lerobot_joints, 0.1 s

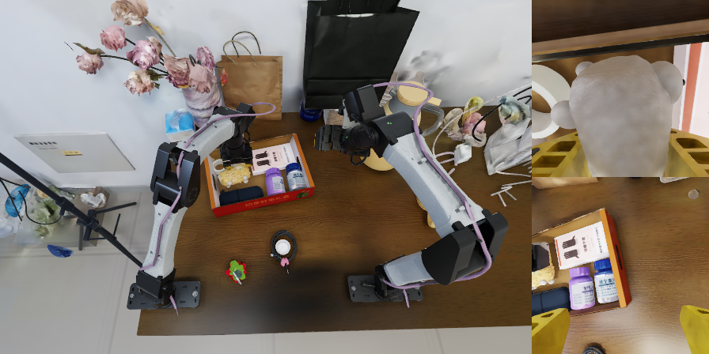R joints 21 84 84 -58 -1 24, 338 -180 252, 49 21 -85, 0 -97 -24, 79. L joints -26 136 114 -68 0 -33, 411 105 43, 0 0 -100, 11 -99 0, 41. Camera -133 6 919, 49 1 -87, -3 -100 -2
{"right_j1.pos": 20.5, "right_j2.pos": 83.6, "right_j3.pos": 83.6, "right_j4.pos": -58.0, "right_j5.pos": -1.4, "right_j6.pos": 24.5, "right_grip.pos": 84, "left_j1.pos": -26.5, "left_j2.pos": 135.6, "left_j3.pos": 114.0, "left_j4.pos": -68.1, "left_j5.pos": 0.0, "left_j6.pos": -32.7, "left_grip.pos": 44}

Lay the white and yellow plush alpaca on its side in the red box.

{"right_j1.pos": 20.5, "right_j2.pos": 83.6, "right_j3.pos": 83.6, "right_j4.pos": -58.0, "right_j5.pos": -1.4, "right_j6.pos": 24.5, "right_grip.pos": 84, "left_j1.pos": -26.5, "left_j2.pos": 137.0, "left_j3.pos": 113.9, "left_j4.pos": -67.8, "left_j5.pos": -0.1, "left_j6.pos": -32.7, "left_grip.pos": 40}
